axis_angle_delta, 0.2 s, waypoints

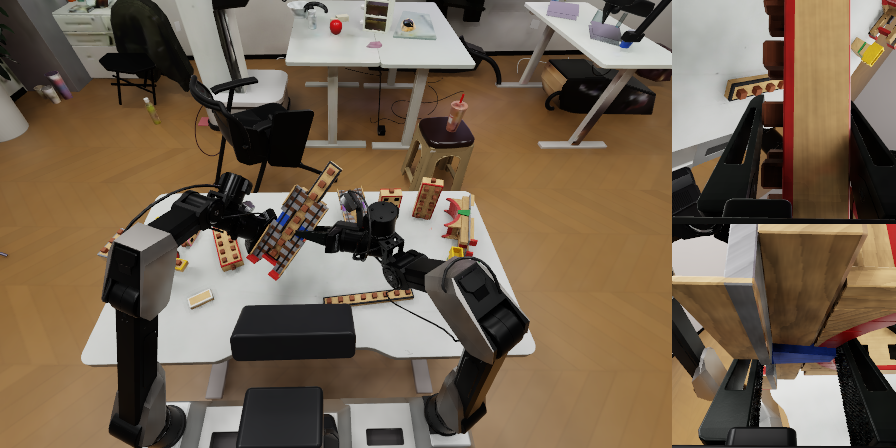R 323 -5 271, 27 96 -4, 75 -24 -61, 39. L 376 53 166, 14 -70 -70, 41 -60 69, 43. Camera -86 -54 804, 62 -4 -78, -4 -100 1

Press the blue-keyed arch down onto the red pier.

right position: 2.1 -1.1 -1.8; rotation: -0.40 0.27 -0.88 6.5; gripper: 0.0
left position: -1.6 -0.4 1.6; rotation: -0.76 0.36 -0.54 2.8; gripper: 0.0
